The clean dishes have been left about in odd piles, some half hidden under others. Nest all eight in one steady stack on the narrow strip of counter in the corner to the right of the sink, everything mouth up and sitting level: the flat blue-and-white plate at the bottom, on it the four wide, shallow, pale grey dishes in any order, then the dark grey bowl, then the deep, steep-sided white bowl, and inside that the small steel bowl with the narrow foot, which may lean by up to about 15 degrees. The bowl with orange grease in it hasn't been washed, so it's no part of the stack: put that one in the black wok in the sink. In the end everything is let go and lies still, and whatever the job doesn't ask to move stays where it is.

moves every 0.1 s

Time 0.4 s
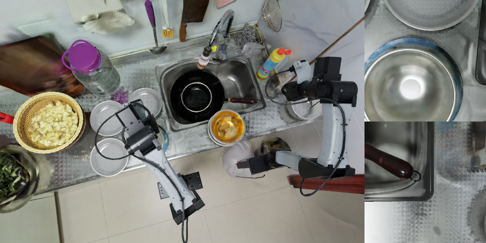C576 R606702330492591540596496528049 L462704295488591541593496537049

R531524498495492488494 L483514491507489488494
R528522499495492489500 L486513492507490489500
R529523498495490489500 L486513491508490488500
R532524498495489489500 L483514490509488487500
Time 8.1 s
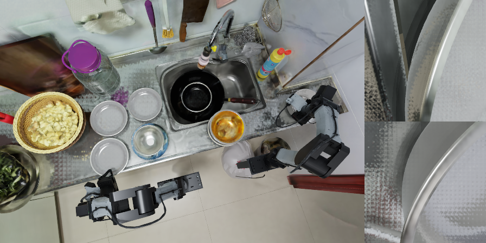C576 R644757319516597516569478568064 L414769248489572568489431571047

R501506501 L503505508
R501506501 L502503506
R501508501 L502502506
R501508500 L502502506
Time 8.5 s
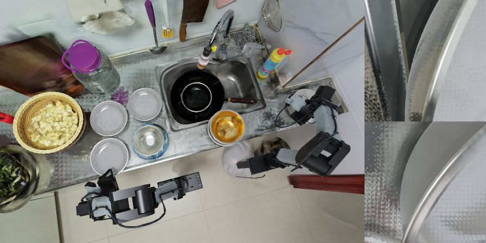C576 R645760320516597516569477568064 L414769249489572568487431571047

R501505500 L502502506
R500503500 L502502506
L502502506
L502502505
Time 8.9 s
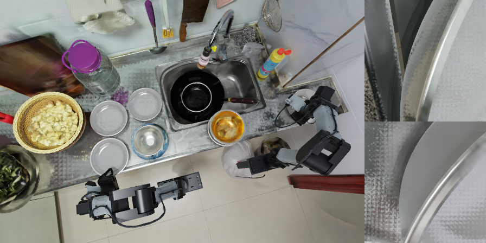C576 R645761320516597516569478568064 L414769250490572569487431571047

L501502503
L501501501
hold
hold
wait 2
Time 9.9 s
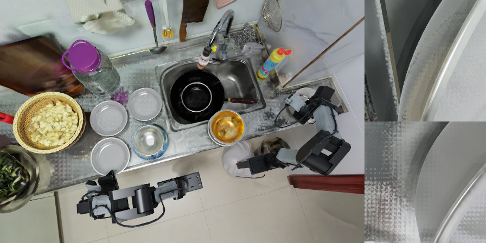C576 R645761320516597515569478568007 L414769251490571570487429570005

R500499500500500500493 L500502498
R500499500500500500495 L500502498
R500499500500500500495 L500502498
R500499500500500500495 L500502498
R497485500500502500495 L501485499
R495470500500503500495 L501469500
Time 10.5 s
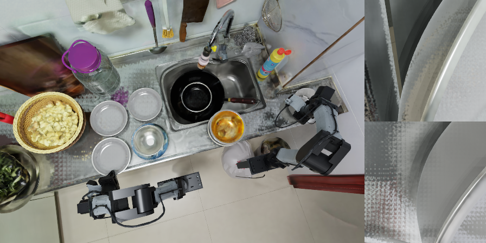C576 R644760318514598512570481569006 L417769251494571570483430570005

R490470502502506499495 L501458508498503504496
R488476509505509497495 L494448515499504510496
R486481511506511496495 L496446522500505511496
R483484508506512497495 L500450526500505508496
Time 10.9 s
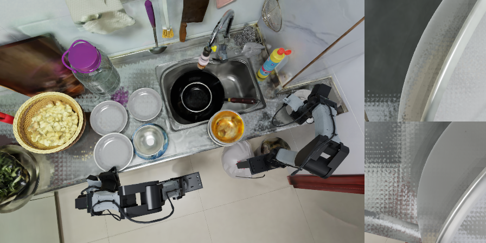C576 R638756317514599509574483565006 L420759256498572569488431572005

R481485507506512497495 L503454528501505506496
R479487504505511497495 L504455530501505506496
R484491502504509498495 L500462521501502506496
R482492500504508498495 L500466525501503506496
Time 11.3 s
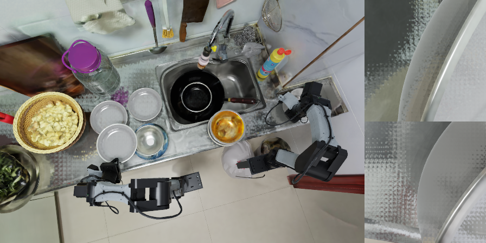C576 R632754318516598510578481560006 L424751265503573569494432573005

R476492498503506498495 L501469531502504506496
R470491497503505498495 L504469539502507505496
R479492499503505498495 L501471529502504505496
R480492497503506498495 L498475530502504505496
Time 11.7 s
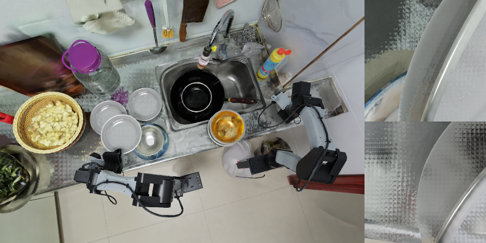C576 R623752317517598510578481559006 L428748276509573568501432573005

R477492494503505498495 L498479535502505505496
R472490494504504498495 L500481543502508505496
R480491496504505499495 L497482533503505505496
R482492495504506499495 L497487532502505503496
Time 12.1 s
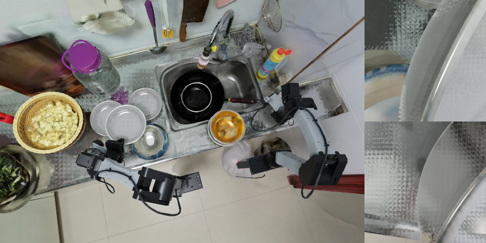C576 R615751314518598509578481559006 L431746287515573567509432572005

R480492492504505498495 L498492535502506502496
R475491491504504499495 L501494543502509503496
R483493493504505499495 L499492533503506503496
R484495493504505499495 L501493532503506503496
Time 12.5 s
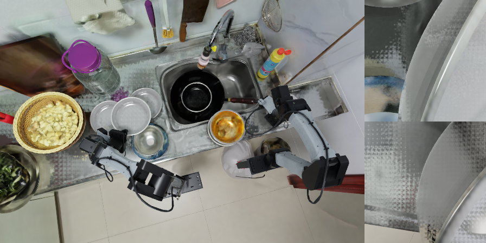C576 R608750311518598509578480559006 L434748298522573565516432571005

R482495491504505498495 L503494535503507503496
R479495488504504499495 L508496542503509503496
R485496491504505499495 L504494532503507502496
R492503495504505499495 L504495530503506502496
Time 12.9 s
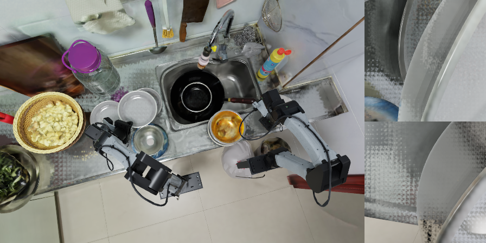C576 R601749308519598509578480559006 L439751308529573562524432569005

R496509497503505499495 L504495529503506503496
R496511498503504499495 L507496531503507503496
R496509500504503499495 L506495528503506502496
R497507501503502499495 L500493522503504503496
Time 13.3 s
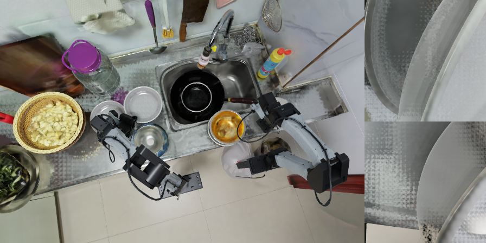C576 R600753306519598509580479557006 L444754315535573559530432567005

R499503501503501499495 L496495516503501503496
R500501502503501498495 L493496513504500503496
R500499503503501498495 L494498510503500502496
R500499503503501499495 L496499508
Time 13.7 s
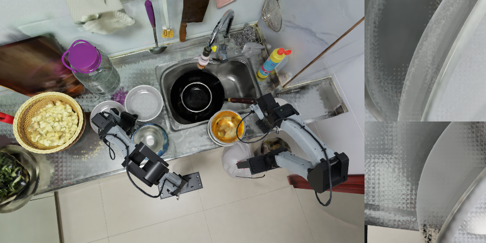C576 R600754306519598509580479556006 L444756317535573559531432566005

R500499503503501499495 L497500508503500501496
R500499503503501499495 L497500508503500502496
R500499503 L499501507
R500499503 L501501504
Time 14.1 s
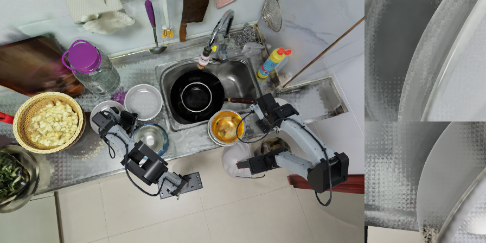C576 R600754306519598509580479556006 L443757319534573560534431564005

R500499503 L502500502
R500499503 L501499502
R500499502 L500498502
L500497502
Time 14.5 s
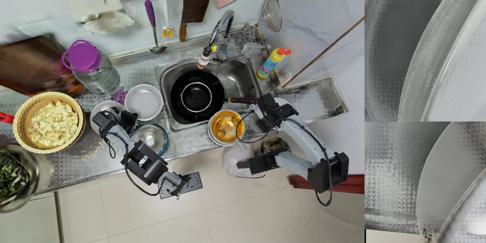C576 R600754307520597511580478555006 L443758319534573560533431564005

L500497502
L500497502
L500497502
L500497502
L500497502
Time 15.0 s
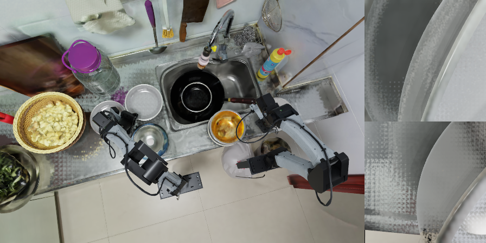C576 R600754307520597511580477555006 L443758319534573560533431565005

L500498502
L500498501
L501498501
L501498501
L501498500
L501498500
L501498500
L501498500
L500498500
L500497500
L500497501
L500497501
L500497501
L500497501
L500497501
L500497501
R499507500 L498502501500500499496
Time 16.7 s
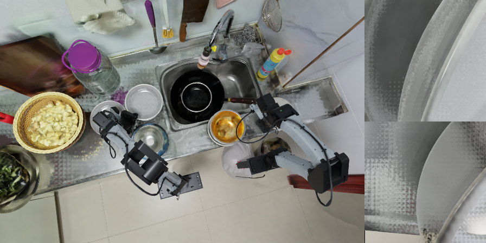C576 R600754307520597512580477555006 L443758319534572560532431565005

R498513500 L497506502500500497496
R499513498 L497507502
R500513497 L496509503
R500512498 L495507504500500498496
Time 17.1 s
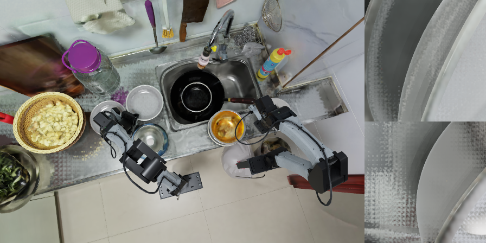C576 R599758307519597513580476555006 L444761319536572559531431566005

R501512499 L494506505
R501510499 L494505505
R501507498 L493503506
R501504498 L493503506
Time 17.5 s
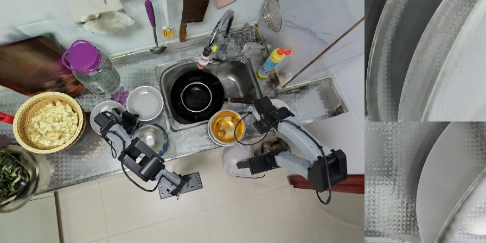C576 R599760307519597513580477555006 L443763319536573558530431566005

R501503499 L494506505
R501502499 L495505504
R501502499 L497504503
R501502499 L497502502
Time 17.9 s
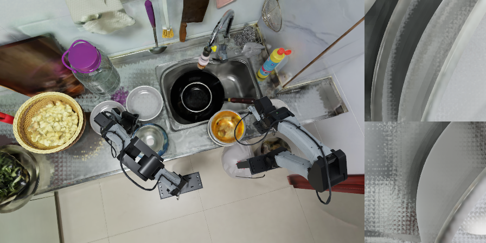C576 R599760307520597513580477555006 L443764320536572559530431566005

R501502499 L497501502
R501502499 L497501502
R501502499 L497501502
R501502499 L497501502
R501502499 L497501502
L497500502
L496498502
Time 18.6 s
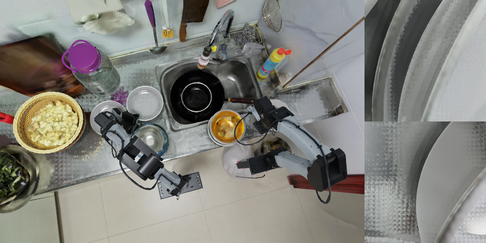C576 R599760307520597512580477555006 L443765320537572559530431566005

L496498502
L496498502
L496498502
L496498502
L496498502
L497498501
L497499501
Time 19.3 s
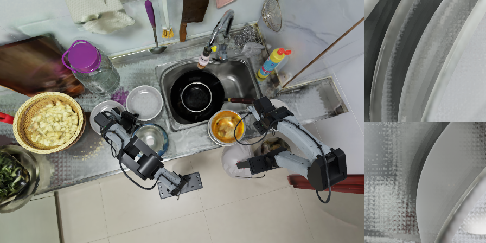C576 R599761307520597512580477555006 L443765321537572559530431566005

hold
hold
hold
hold
R500500500500500501521 L499499500500500500514
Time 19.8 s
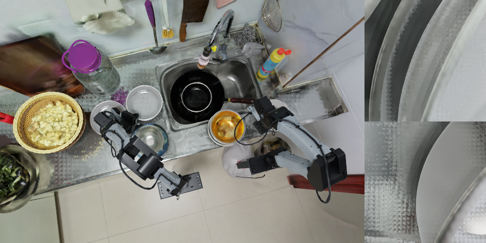C576 R599761307520597512580477555006 L442765321537572559530431565005

R501500501501500501521 L500500500500500500511
R500499501500499501514 L500500499500500500507
R500497500 L500501496
R498486499 L496493489
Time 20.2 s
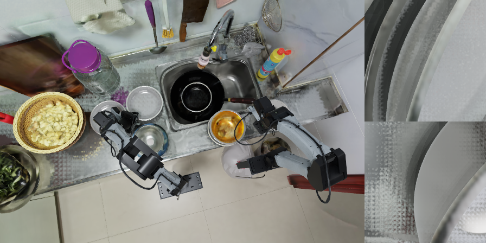C576 R599761306521597511580477555025 L442764321537571560530430565016

R495475498 L493485483
R491465502503499502500 L487477478
R487460507506500503500 L483471477501501505500
R475466505504500505500 L487473479501506512500
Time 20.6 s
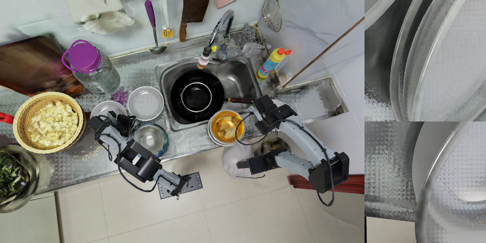C576 R599752304522597509579476556025 L440760315539571558526431567016

R463473503502501507500 L492477482500510519500
R465481502501502507500 L496484486498511519500
R461489500499504509500 L496491485496510518500
R456493499497504510500 L497496485494511518500
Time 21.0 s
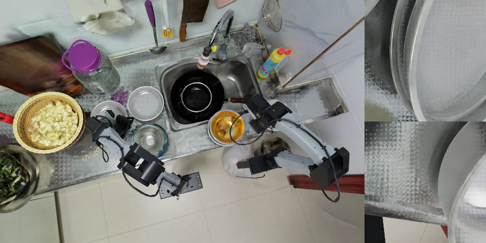C576 R591747305520597511579478557025 L439755313535575556539433564016

R449495498496503511500 L498496484494511519500
R462495497497503509500 L498495486495509516500
R462494495497505509500 L498495485494510515500
R456493496497506509500 L500497483493511515500
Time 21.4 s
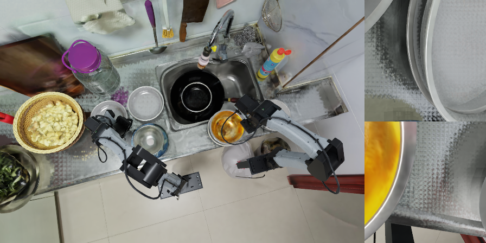C576 R578747304515599507581484556026 L437755309530581551552441562015

R448493495496506510500 L499496482492512517500
R461494495496506508500 L499494486494510515500
R461493494497507508500 L498494485494511515500
R456493494497507509500 L498495484493511515500
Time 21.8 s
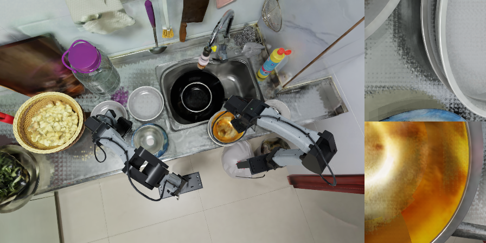C576 R568747304512599504584488553026 L437754307526585546562449559015

R448493492497508509500 L497494482492513516500
R461494494497507508500 L498493485494510514500
R460493493497508508500 L497493485494511515500
R456492493497508508500 L496492483493512516500
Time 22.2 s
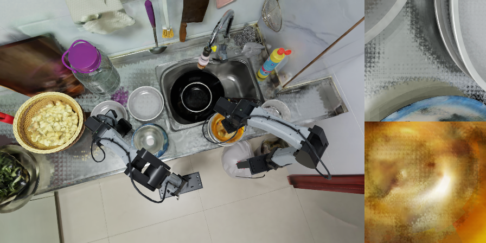C576 R556747302508600502587492548026 L436753304520589540573459554015

R448492491496508508500 L497492481492513516500
R461494492496507507500 L498494483493510513500
R462493491497508507500 L497494483493511514500
R457492491497509508500 L498493482493512514500
